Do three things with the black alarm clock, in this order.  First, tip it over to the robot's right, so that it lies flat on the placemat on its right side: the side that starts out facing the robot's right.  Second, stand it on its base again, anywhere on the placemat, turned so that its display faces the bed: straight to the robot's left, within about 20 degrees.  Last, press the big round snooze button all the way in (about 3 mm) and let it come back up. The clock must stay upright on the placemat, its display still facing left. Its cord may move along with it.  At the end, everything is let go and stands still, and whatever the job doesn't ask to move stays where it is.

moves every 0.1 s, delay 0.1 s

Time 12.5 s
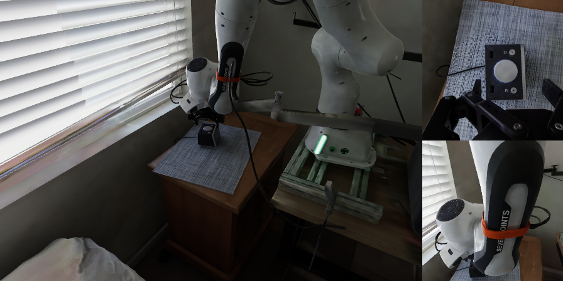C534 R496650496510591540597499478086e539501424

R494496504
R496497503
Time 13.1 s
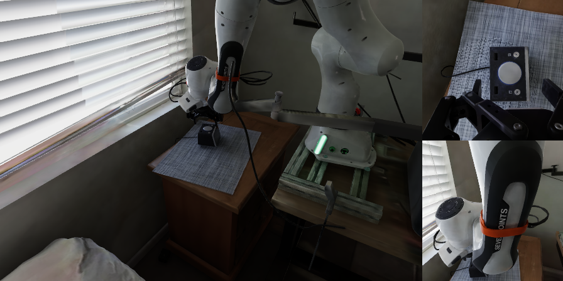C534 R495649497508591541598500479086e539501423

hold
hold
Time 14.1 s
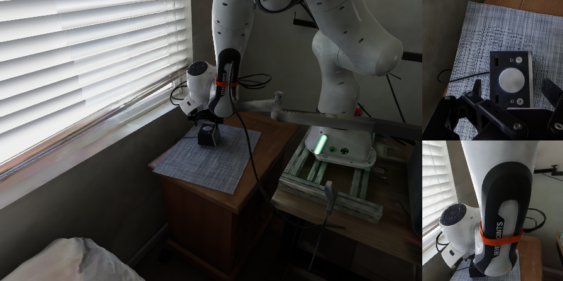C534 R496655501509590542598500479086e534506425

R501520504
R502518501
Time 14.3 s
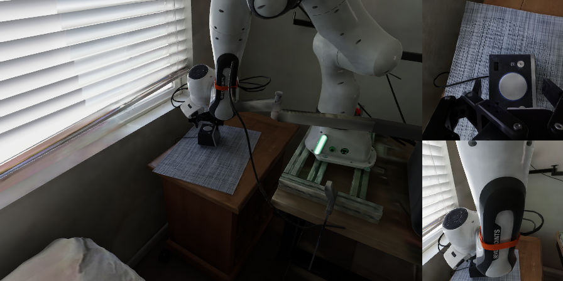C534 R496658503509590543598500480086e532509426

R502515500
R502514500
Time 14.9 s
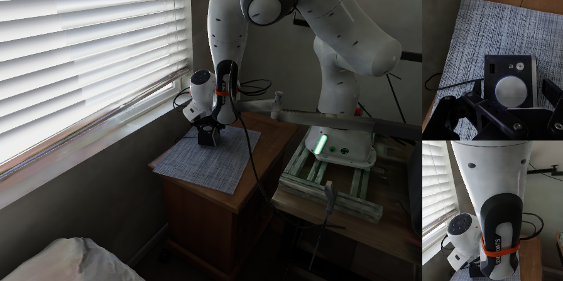C534 R498662504509590543598499481086e530512427

R500509499
R499507498
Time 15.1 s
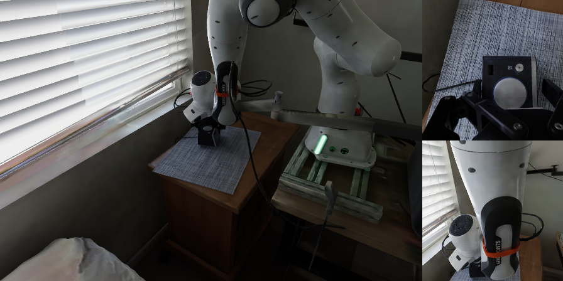C534 R499663504509590543598499481086e530513427

R498506497
R498504498
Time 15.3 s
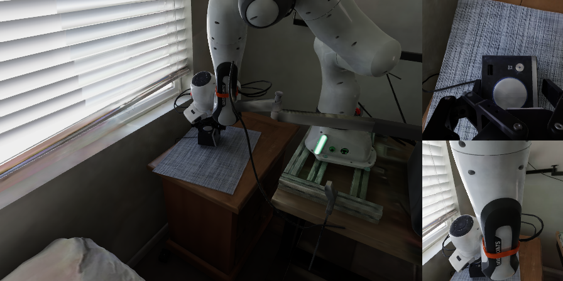C534 R499664504509590542598500480086e529513428

R499502499
hold
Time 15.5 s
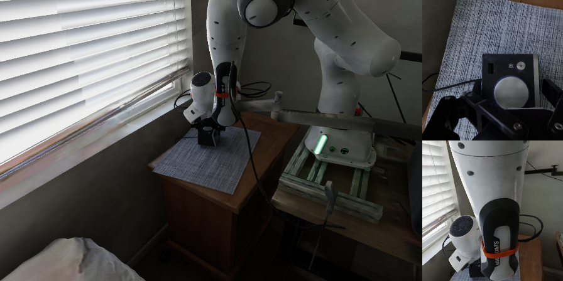C534 R498665504509591541598500479086e529513429

hold
hold
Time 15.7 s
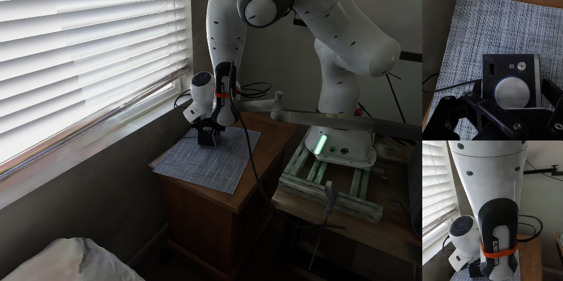C534 R498665504509591541598500479086e529513429

R500499499500500499460
R500499500500499499460
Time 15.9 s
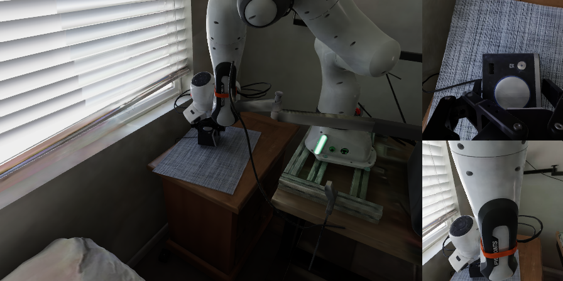C534 R498665504509591541598500479084e529513429

R500499500500499499460
R501499500500500499460
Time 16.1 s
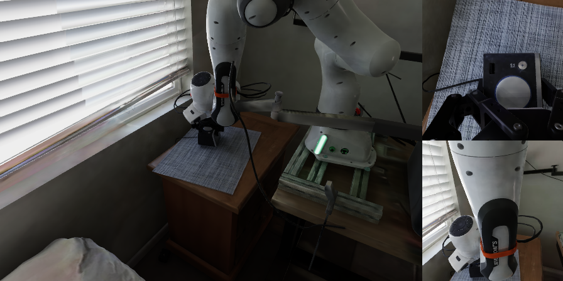C534 R498665504508591541598500479077e529513429

R501499500500500500460
R501499500500500500460
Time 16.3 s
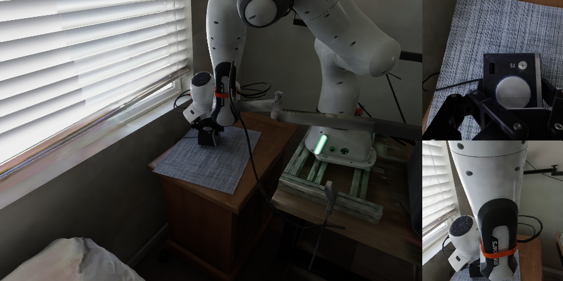C534 R498665504508591541598500479077e529513429

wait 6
R501492500
R501485500499500500490
R501479500494501501490
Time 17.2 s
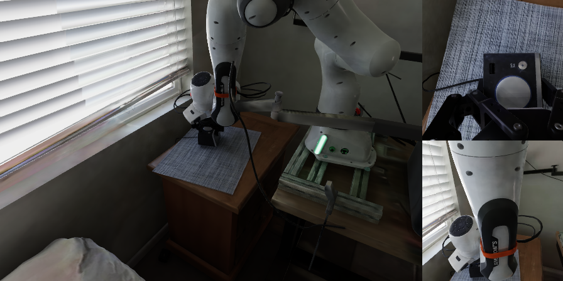C534 R498664504508591541598500480077e529513430

R501473499489501502490
R502475498482501504490
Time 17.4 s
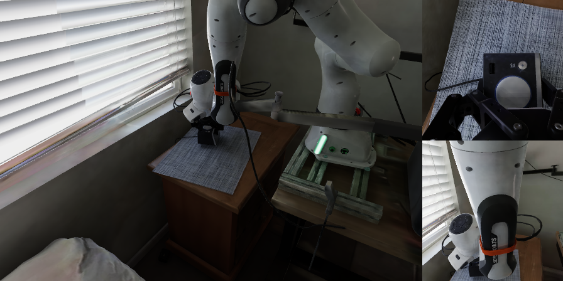C534 R497662504508592539598500480077e530510433

R503477497476501505490
R502479497473501506490
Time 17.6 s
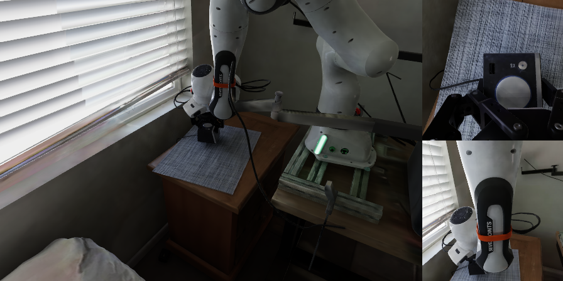C534 R498661504506595529598500479077e534505443

R501479498472500507490
R499479498473500507490
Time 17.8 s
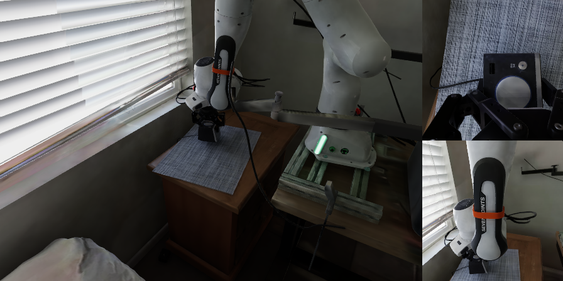C534 R499659504503599512598500478077e542499461

R498482497474499507490
R496486495474499506490
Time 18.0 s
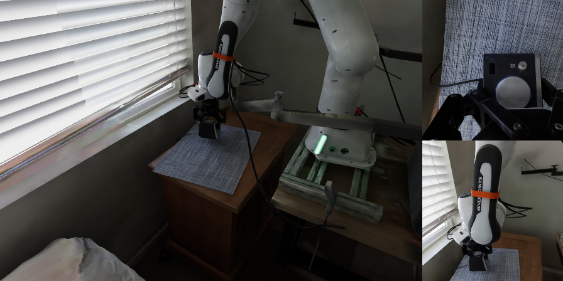C534 R499657504500600501597500478077e548497470

R495490494474499506490
R493493494474500506490
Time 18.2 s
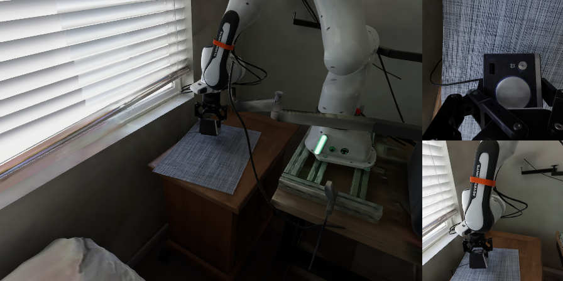C534 R500655504497599488597500478077e555496478

R492496494474500506490
R491500495474500506490
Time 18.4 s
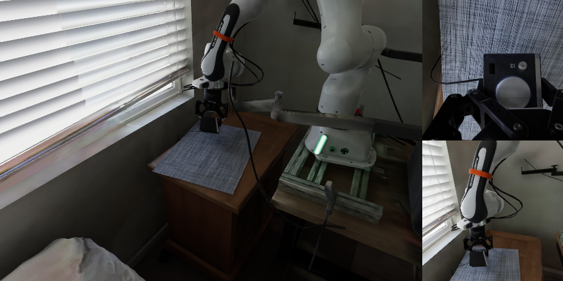C534 R500653503494597476597500477077e561496484

R491503495473500506490
R490505495473500507490
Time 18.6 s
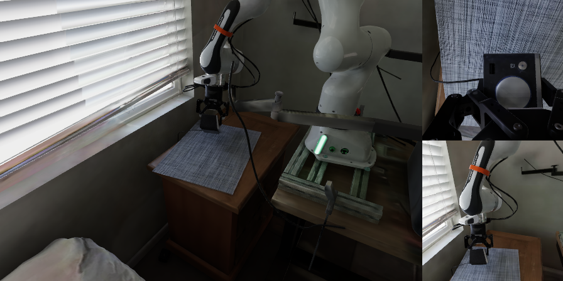C534 R500653502492593464597500478077e564498490

R489506495473500507490
R489507496472500507490
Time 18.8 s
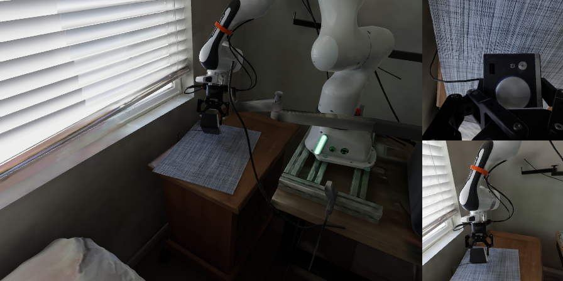C534 R500653502489587452597500478077e567501495

R489507496472500507490
R489508497472500507490
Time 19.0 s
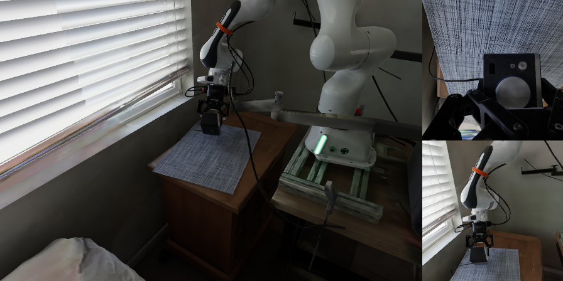C534 R500653501487580441598500478077e570506500

R489508497472501507490
R489509497472501507490
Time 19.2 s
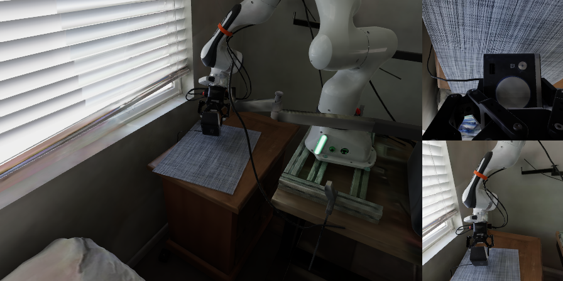C534 R500654501484571431598500478077e571512505

R489509497471501507490
R489511498474501506490
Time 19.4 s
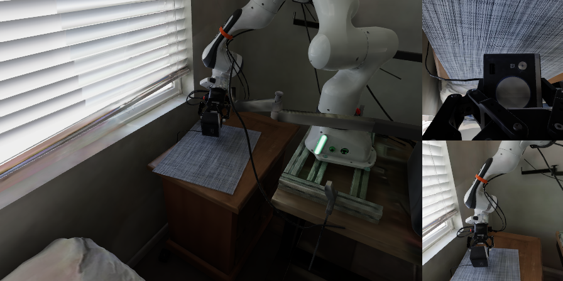C534 R500654500482561423597500478077e573519510

R490514498477501505490
R491516499483500504490e507556521
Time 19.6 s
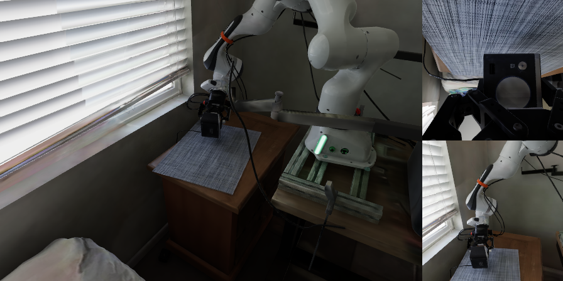C534 R499656500480551417597500477077e573526513

R492515499488500502490e506545515
R494513499492499501490
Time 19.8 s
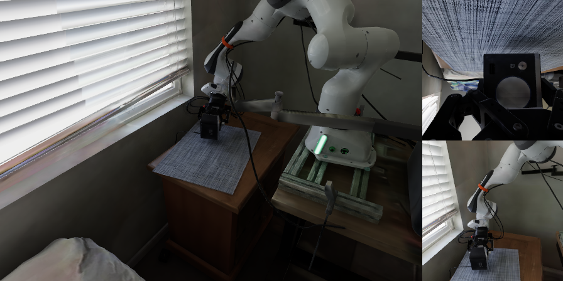C534 R498658500477545414597501475077e574533516

R498510500495498500490
R500509499497498499490
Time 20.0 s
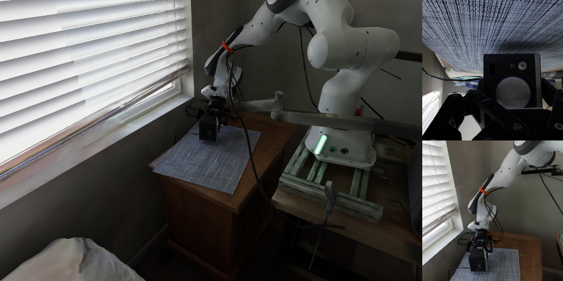C534 R497660500477543413597502475077e575536517

R501508499498498498490
R503509498498498498490
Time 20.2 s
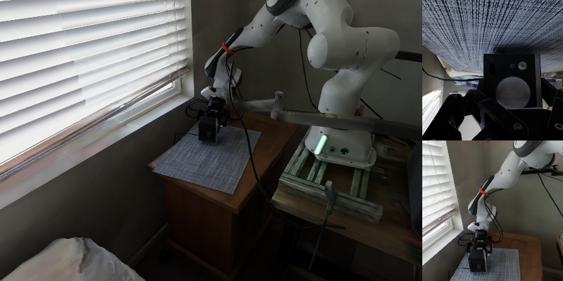C534 R497660500476543413597502475077e575537517

R503507498498497498490e504515504
R503506498498497498490e504514504
